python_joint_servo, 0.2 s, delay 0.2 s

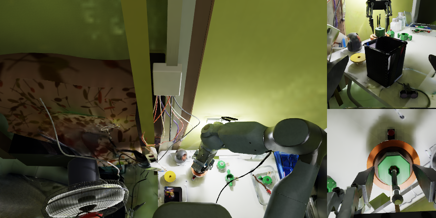R joints -130 -70 63 99 26 4 -41, 403 -115 73, -8 6 -99, 54 84 0, 54. L joints 126 -65 -35 -116 -15 -34 37, 189 96 127, 67 -74 -9, -74 -67 0, 101. Camera 15 54 1300, 49 1 -87, 2 -100 0
right.servo_j([-2.276, -1.223, 1.099, 1.720, 0.449, 0.076, -0.717])
right.gripper.move(0.054)
left.servo_j([2.196, -1.129, -0.609, -2.022, -0.254, -0.600, 0.637])
left.gripper.move(0.101)

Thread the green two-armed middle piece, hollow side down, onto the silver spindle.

right.servo_j([-2.176, -1.190, 1.112, 1.755, 0.489, 0.109, -0.785])
right.gripper.move(0.055)
